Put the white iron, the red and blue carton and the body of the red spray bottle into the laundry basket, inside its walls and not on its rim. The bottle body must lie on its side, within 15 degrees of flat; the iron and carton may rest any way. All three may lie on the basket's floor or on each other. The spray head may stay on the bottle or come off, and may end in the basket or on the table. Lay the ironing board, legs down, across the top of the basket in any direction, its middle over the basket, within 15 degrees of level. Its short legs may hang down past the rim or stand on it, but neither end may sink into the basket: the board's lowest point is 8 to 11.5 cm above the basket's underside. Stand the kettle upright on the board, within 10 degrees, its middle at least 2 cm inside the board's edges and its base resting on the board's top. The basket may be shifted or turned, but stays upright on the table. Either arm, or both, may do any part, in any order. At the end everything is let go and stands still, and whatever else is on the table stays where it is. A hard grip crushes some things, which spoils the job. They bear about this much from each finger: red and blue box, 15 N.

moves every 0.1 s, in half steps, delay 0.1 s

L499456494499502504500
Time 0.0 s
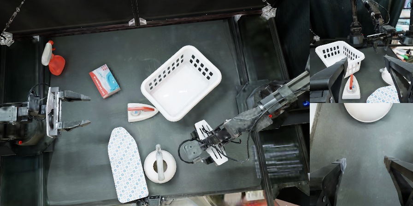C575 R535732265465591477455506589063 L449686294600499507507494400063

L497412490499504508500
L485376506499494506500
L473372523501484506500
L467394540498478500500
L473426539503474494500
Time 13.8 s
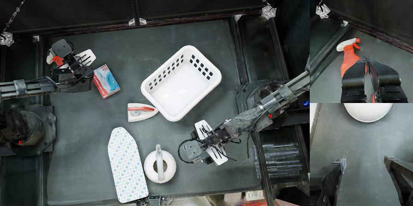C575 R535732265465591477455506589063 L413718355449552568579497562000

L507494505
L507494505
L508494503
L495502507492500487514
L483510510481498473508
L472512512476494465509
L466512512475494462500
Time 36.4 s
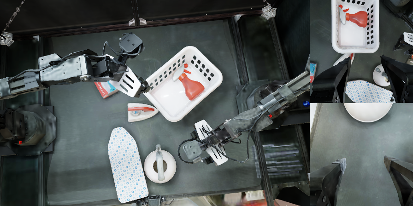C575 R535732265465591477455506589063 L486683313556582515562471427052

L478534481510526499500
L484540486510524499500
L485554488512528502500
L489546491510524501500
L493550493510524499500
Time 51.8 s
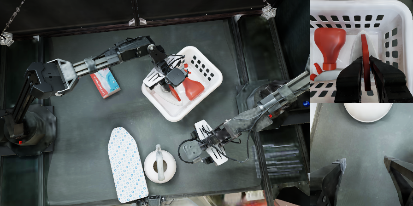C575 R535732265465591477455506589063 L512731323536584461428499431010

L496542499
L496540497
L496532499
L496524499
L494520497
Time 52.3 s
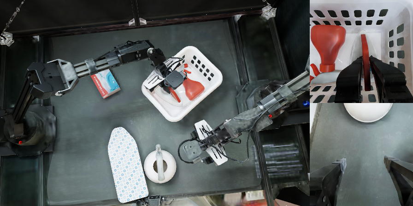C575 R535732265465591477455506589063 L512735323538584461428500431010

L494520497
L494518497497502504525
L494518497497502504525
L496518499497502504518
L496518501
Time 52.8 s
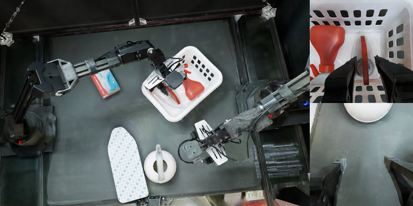C575 R535732265465591477455506589063 L512735323537584460427500431033

L496514501
L498512502
L498512502
R500454500 L498466500
R500408500 L498418502
R487376508 L473396505507502505500
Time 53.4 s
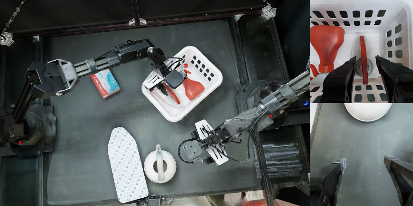C575 R535726265466591477455505589063 L512731323536584459427497432033

R477370519496502503500 L449388505518504504500
R463400536494502503493 L428410509524504503494
R456432547492504503493 L418442507526506503494
R449450552492504501500 L415472505525506507500
R463464534494504501500 L439486504519504507500
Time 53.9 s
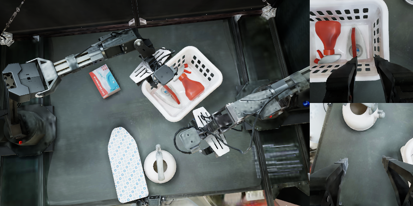C575 R528707273465590475455508589056 L498715325532590471425505434028

R461480535494502501494 L437490502519504507495
R454490542494500501494 L427494503521506507495
R442492557492504503500 L415492501525508507500
R458494543492506501500 L439496500520506505500
R457494539492504501494 L439506500521508507495
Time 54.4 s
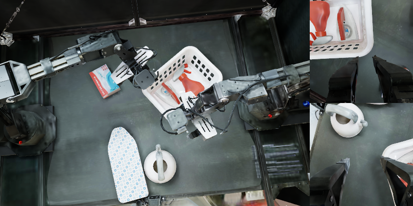C575 R519705284463589472457511590051 L483712327528595485423512437023

R450494542492502503494 L432518499523508509495
R442496555492504503500 L419522500527510510500
R458494541494504501500 L444518497519508507500
R459494539492502501495 L444526499519508507495
R452494542492500503495 L434536499523508509495
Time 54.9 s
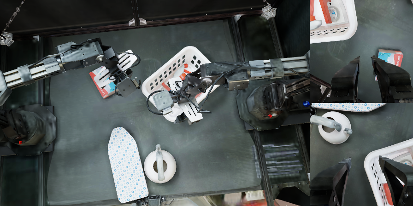C575 R510705292462587468457514589043 L470714328524597498420519443017

R442494557492504503500 L423542502527510510500
R458492543494504501500 L446532499519508509500
R459494539492502501494 L446536499519506509495
R452492542492500503494 L437546500523506511495
R444492555491502505500 L429552501525508511500
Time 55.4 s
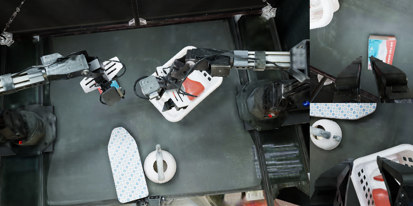C575 R500705303461585465458518589035 L456720329520597514417524449009

R460492543494504503500 L450540499519508509500
R459490539492502503494 L449544501519508509500
R452490542492500503494 L439552502521508511500
R442490555492502503500 L431560503525508511500
R460490543494502503500 L449546501519506511500
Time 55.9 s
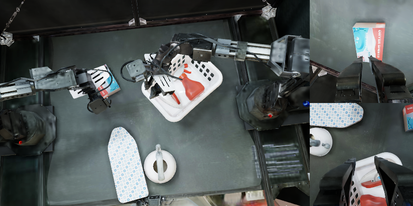C575 R489706314460583462459522589029 L443728330517594529415529457009

R458488541493502505494 L450548499519508511491
R452488546491500505494 L441556502521508511491
R444490555491502505500 L433562503525510511500
R460490543493502505500 L450550499517510512500
R460498541493502505493 L474530497509508509500
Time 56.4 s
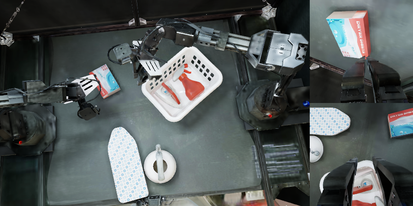C575 R480706325459581459461525589024 L432736331515590542412531463000

R454506542491500505493 L488520496503506508500
R447514550489500505500 L492516497501504506500
R465502538493502505500 L493516495501504506500
R469512534493502505494 L493516495501504506500
R464526530493500507494 L493516495501502508500
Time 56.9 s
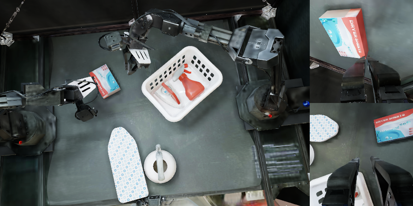C575 R471712334457579455462529588014 L431736331515589543412532465000

R459538537491502507500 L495516495499502508500
R472520529493502505500 L494516497499502508500
R476524527493502507500 L496516497501504506500
R473536523493502507500 L496514497501504506500
R473544525493502507500 L494516497501504508500
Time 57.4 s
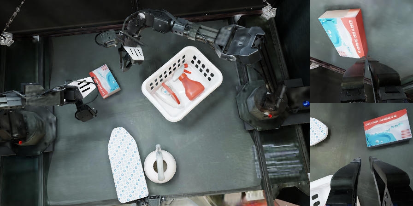C575 R465723340457576451462534586011 L431736331515589543412532465000

R479526521495502505500 L494516497499502508500
R482518518495502507488 L494516497499504506500
R480512514495502507488 L494516497501502508500
R482512514497502506500 L494514497501502506500
R484506512497500506500 L494516499501502508500
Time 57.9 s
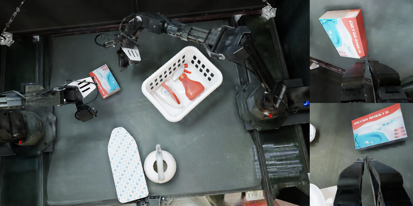C575 R462734343455574449463537586000 L431737331515589543412532465000

R486500512497500508500 L494516497499502508500
R489496509497500506500 L494516497499504508500
R489492509497500506500 L494516497501504508500
R489490509499500506500 L496514499501502506500
R489490509499500506500 L494516497501502506500
